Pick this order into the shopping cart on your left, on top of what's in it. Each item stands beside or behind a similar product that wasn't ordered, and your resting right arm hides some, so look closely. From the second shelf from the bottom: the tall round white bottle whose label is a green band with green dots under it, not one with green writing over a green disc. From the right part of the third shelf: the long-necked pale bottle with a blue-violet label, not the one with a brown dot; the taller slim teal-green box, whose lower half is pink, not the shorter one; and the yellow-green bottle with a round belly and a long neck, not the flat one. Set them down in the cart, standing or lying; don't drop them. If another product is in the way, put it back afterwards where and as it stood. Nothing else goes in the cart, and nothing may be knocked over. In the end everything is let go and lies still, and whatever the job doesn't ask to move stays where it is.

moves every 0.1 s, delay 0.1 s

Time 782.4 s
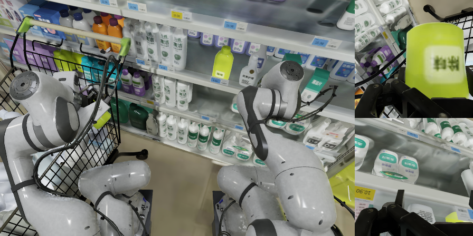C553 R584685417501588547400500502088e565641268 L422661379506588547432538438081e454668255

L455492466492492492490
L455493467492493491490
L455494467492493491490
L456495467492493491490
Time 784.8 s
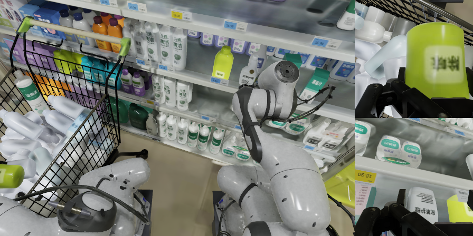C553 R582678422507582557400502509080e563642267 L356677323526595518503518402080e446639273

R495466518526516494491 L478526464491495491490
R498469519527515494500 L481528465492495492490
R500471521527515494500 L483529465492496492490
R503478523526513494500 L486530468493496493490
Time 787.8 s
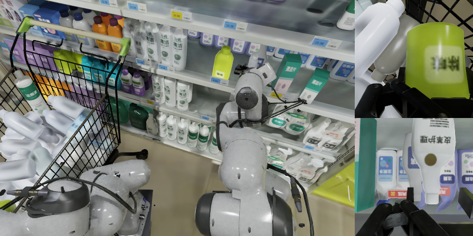C553 R584664445533538586407500536065e537636282 L346701301539592510522501403080e436635277

L499504499500504499490
L499504499500504498490
L500504499499504498490
L500503499499503498490
hold
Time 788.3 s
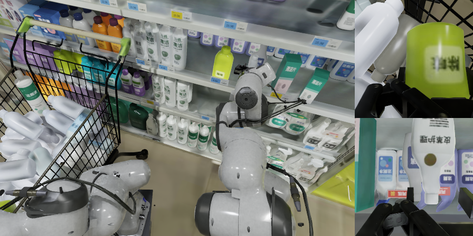C553 R583664445533538586407500536065e537636283 L346702301539592509520501402080e436635277

L501500498
L501500498
L501500498
L501500498
L501499498
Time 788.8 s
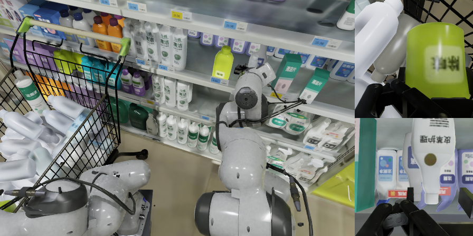C553 R583664445534538586407500536065e537636283 L345702301539592508519500402080e435635277

L501499498
L501499498
L501498498
L501498499
L501498499
L502498499
R504504508 L501509496496500498490
R508508517500499500500 L501521494491500496490
R511512526 L500531493487499495490
R513515531499498500500 L500537496486499494490
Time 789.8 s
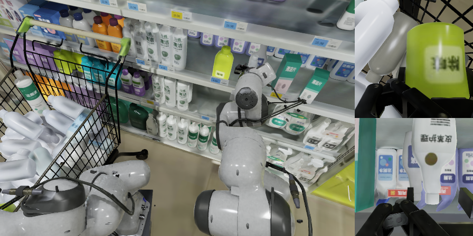C553 R584664446534537587407500536065e537635285 L345705299541591504518496402080e433635278

R510513527 L499529499488498496490
R508512526 L499525499489498497490
R506510524499498500500 L500522498490498498490
R504506519 L500517497493498499490
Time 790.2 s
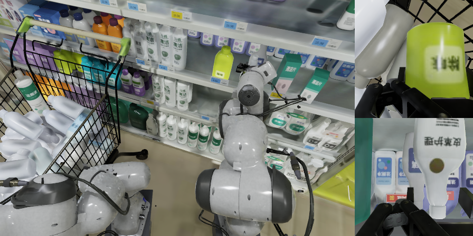C553 R587668453533537587406500535065e537628295 L345714298546589494517485403080e429634280

R505506517 L501517499496498500490
R504505515 L501515500
R504505513 L501515501
R503504511 L501513501
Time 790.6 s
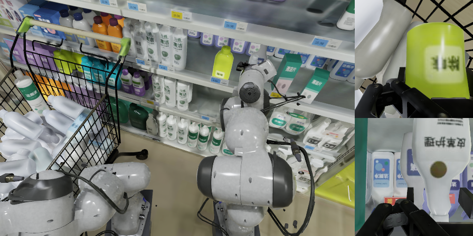C553 R589670457532537587406499535065e538625302 L345717297547588491517481403080e427633281

R502502507 L501513502
R501500505 L500513503
R501500503 L500514503
R500499501 L500514503
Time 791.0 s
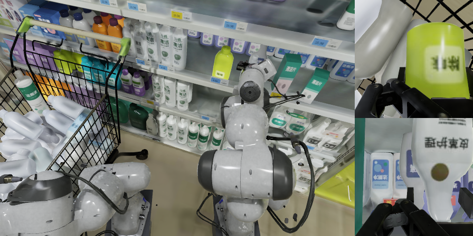C553 R589670459532538587406499535065e539624305 L345720297547588491517481403080e427633281

R500500501500499499460 L501511503
R500500501500499499460 L501508503
R500500501500499499460 L501506503
R501500500500499499460 L500505503
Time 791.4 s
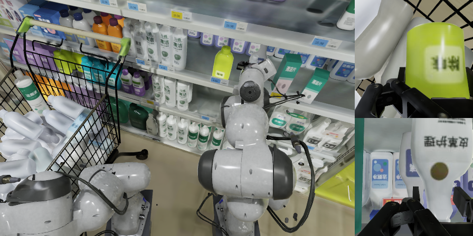C553 R589670460532537587406499534047e539624305 L345722297547588491517481403080e427634281

R501500500500499499460 L500505503500498501514
R501501500499499499462 L500505503500499500509
R501501500499499499462 L501504502500499500509
R501501500499499499462 L500504502
